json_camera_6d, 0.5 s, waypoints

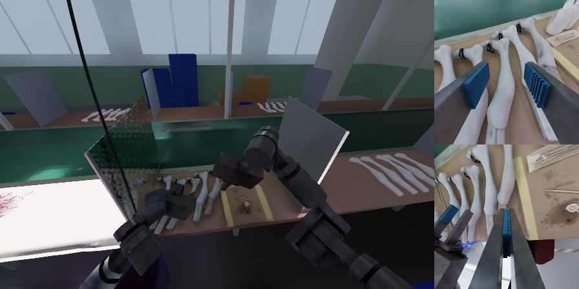R 26 164 571, -32 61 72, 93 35 11, 0. L -124 201 607, 23 7 97, 96 18 -23, 44. Base. Camera 585, 1 -82 -57
{"right": {"position": [0.026, 0.164, 0.571], "rotation": [0.183, -0.707, 0.683, 0.930, 0.351, 0.114], "gripper": 0.000}, "left": {"position": [-0.124, 0.201, 0.607], "rotation": [0.189, -0.982, 0.025, 0.956, 0.178, -0.234], "gripper": 0.044}, "base": [0.000, 0.000, 0.000]}

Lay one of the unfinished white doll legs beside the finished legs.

{"right": {"position": [0.026, 0.164, 0.571], "rotation": [0.184, -0.705, 0.685, 0.929, 0.351, 0.112], "gripper": 0.000}, "left": {"position": [-0.124, 0.201, 0.607], "rotation": [0.190, -0.982, 0.025, 0.956, 0.179, -0.234], "gripper": 0.043}, "base": [0.025, -0.001, -0.008]}
